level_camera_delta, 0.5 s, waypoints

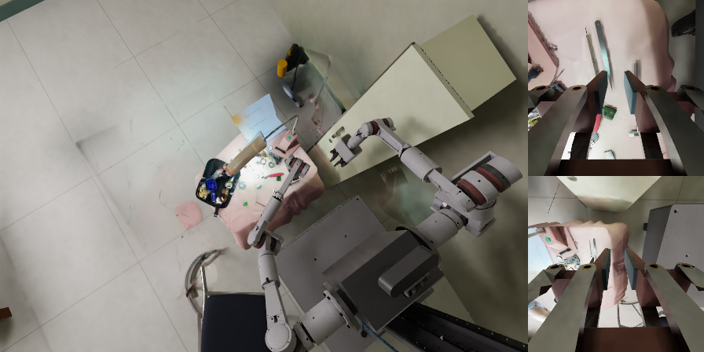R 311 1153 344, -8 100 -5, 58 1 -82, 19. L 156 1383 347, 15 99 7, 37 1 -93, 22. Camera 1436, 0 97 24, 100 0 0

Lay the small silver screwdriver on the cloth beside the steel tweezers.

R500500500500500500501 L488492490500509500502
